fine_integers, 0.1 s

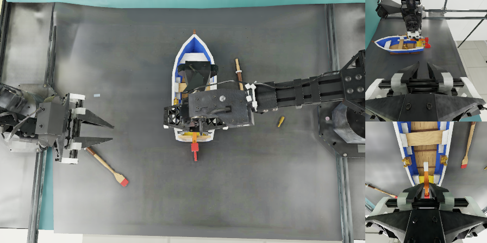R -27 -16 95, 0 1 -100, -1 -100 -1, 14. L -63 189 177, -3 -85 -53, -100 3 0, 22. Camera -149 -8 816, 18 3 -98, 2 -100 -3
-2708,-1571,9534,-31320,129,5,1394,-6281,18933,17721,15825,-16272,8697,2202

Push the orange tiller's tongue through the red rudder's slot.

-4258,-1496,9515,-31298,-79,185,0,-6280,18941,17708,15827,-16267,8681,2255
